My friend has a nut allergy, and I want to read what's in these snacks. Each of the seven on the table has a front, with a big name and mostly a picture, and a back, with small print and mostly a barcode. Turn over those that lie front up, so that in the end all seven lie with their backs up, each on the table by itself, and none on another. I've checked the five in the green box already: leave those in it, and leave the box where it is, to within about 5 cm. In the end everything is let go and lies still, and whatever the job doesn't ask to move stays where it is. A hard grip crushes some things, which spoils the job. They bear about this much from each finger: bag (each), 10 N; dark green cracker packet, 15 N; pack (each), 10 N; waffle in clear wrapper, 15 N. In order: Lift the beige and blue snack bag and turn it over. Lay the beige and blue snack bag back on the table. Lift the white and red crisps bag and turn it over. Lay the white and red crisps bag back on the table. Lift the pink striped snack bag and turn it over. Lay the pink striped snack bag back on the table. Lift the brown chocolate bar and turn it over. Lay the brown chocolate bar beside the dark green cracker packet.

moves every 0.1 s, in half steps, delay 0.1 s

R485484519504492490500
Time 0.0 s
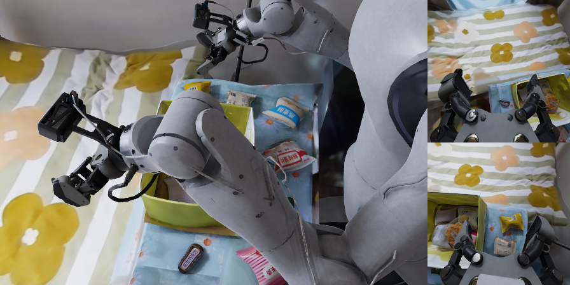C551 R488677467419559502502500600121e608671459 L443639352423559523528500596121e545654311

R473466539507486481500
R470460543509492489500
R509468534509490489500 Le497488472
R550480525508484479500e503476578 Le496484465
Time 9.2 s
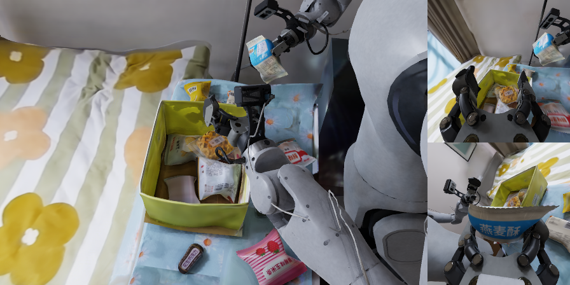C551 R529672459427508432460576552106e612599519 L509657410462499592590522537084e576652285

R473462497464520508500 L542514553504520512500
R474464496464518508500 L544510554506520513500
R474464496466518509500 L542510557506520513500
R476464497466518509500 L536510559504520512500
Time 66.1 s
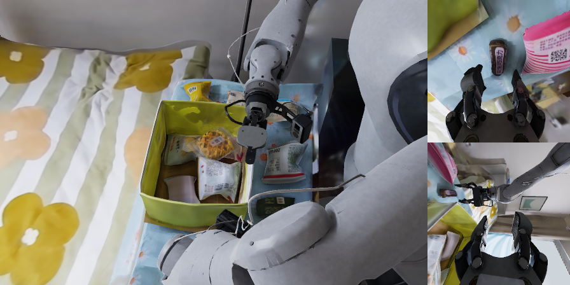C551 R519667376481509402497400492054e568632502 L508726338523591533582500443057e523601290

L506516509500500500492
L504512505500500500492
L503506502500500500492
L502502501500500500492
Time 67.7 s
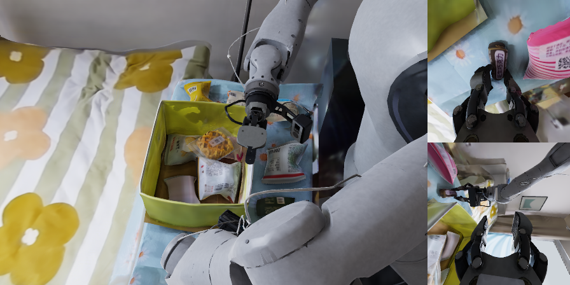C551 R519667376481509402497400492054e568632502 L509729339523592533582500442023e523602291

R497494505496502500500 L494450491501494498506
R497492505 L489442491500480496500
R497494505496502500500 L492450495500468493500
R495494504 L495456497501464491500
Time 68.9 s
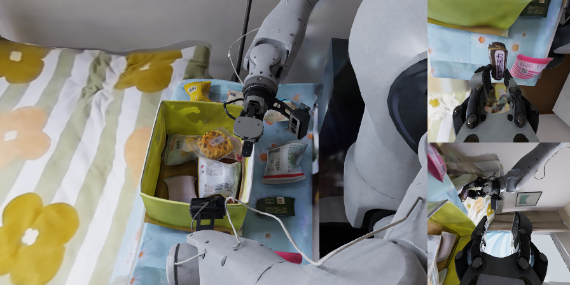C551 R517663379478501402496400500054e570632503 L508704339513588545599484503023e537591274

R497492505497502501500 L503460507505468482500
R497492505496502500500 L503460507506468480500e528498478
R495492504 L506460506506468480500e530500479
R495494504496502500500 L504458509506468480500
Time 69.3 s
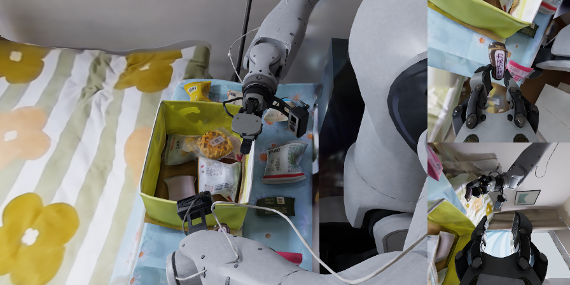C551 R516661380477498403496400503054e570632504 L509695340514584552590467528023e543589270

R495494504 L504460509503468481500
R497496501496502500500 L504460509505470482500
R496496495 L508460510506470480500
R496500491496502500500 L506460509510472478500
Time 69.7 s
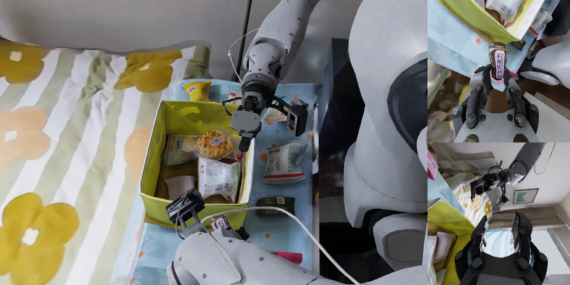C551 R515660381476496403496400505054e570633504 L510688342514581557578455544023e547588267

R498498489 L507460512513476475500
R499498490496502500500 L506462509516478475500
R498496489 L505462508516478475500
R498498489497500501500 L505462508516476475500
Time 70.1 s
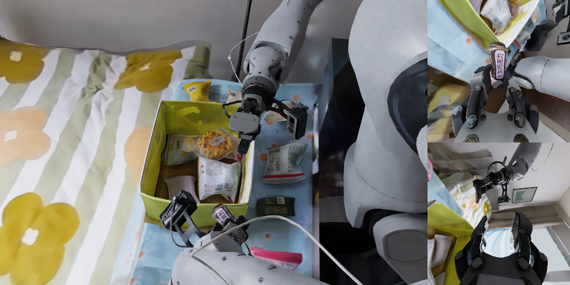C551 R514660379474493404496400509054e570634502 L512679345518570569557435551023e552589264

R498498489494500501500 L505462508513476475500e529514485
R498498489 L505464508513476475500e531516484
R498498489497502501500 L507462512516476475500
R496496491496502500500 L510462511522480476500
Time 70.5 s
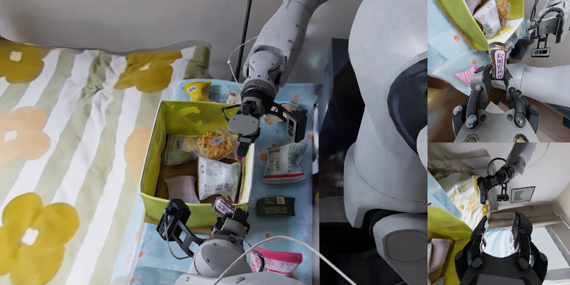C551 R514660377473490404496401511054e569636501 L512672346517561577537423552023e556591262

R499498490 L510462511527484477500
R498498489496502500500 L509466508528484478500
R498496489 L509466508527484479500
R500500493 L507482504516492486500
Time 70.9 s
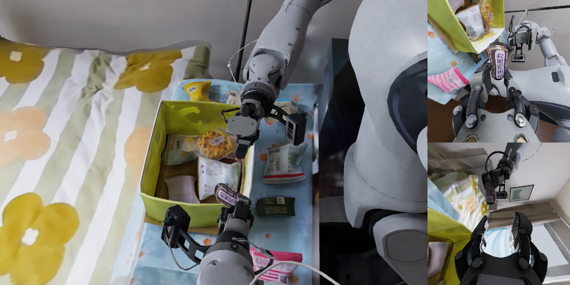C551 R513659376472488405496401514054e568637499 L514664349516542589518410539023e559592261

R499498494497500501500 L507484504514494490500
R497498493 L506480506517492487500
R498498492 L508480505517490485500
R499500494 L505492503508494491500
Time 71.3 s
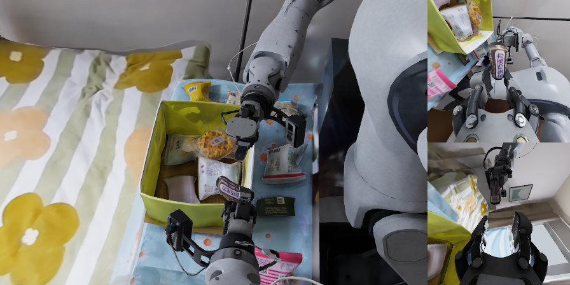C551 R513659375472486405497401515054e568638499 L515659350513529595507404529023e560593261

R500500496498502499500 L505492503509496494500
R500500496 L506488506510496492500
R500498496 L507488504510496492500
R500496496497500501500 L507488504510496492500
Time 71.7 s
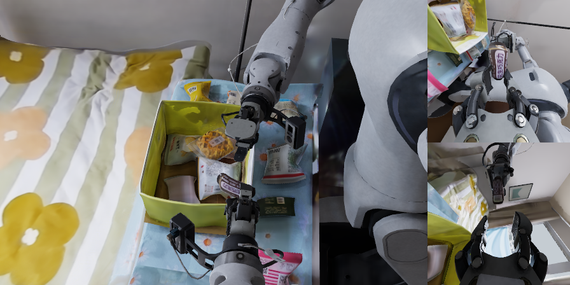C551 R512659374471486405496401516054e568638498 L515657351511523597501403523023e561594260

R499498494 L507488504510494492500
R500500496 L505490503509496494500
L503494502505498496500
hold
